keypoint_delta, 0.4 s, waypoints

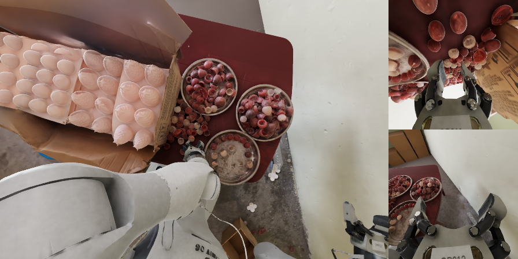R 501 407 -237, 28 29 91, 95 2 -30, 126. L -7 634 -87, -9 94 32, -92 -21 34, 36. Camera 704, 0 100 -4, 100 0 0

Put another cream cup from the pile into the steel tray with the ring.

L494548517507502499493499503
